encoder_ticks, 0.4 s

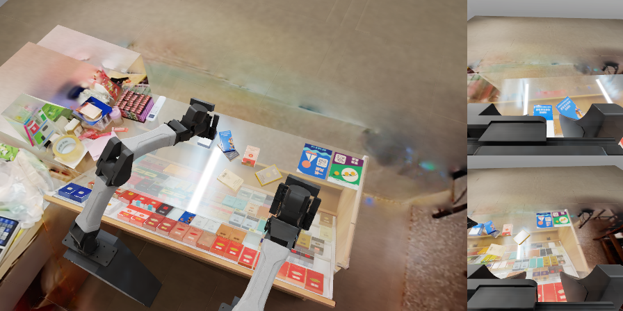R joints -1 72 71 -41 0 0, 337 -308 229, 75 -1 -66, -2 -100 0, 74. L joints -19 136 112 -15 -14 -14, 595 135 63, 79 -2 -62, 1 -100 4, 65. Camera -100 -317 1223, 47 22 -86, 42 -91 0
2039,2866,2859,1582,2050,2052,74,1836,3598,3318,1881,1891,1893,65

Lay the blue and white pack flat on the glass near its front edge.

2039,2866,2859,1582,2050,2052,74,1832,3611,3317,1879,1881,1892,65
